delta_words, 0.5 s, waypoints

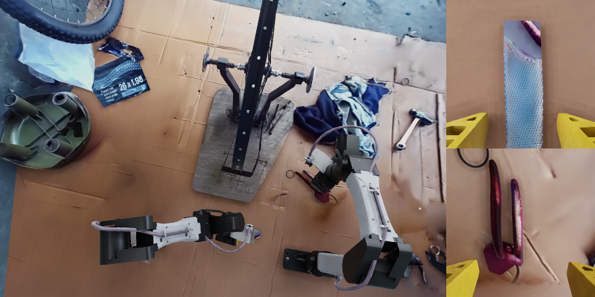R 358 923 139, 0 100 5, 68 -4 73, 66. L 56 1008 -48, 53 84 -13, -24 0 -97, 51. Camera 1021, 0 97 25, 100 0 0

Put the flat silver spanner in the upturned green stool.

R left 9 down 80 near 21 tipnear 5 ccw 1 open 1 L right 0 tipaway 0 open 1
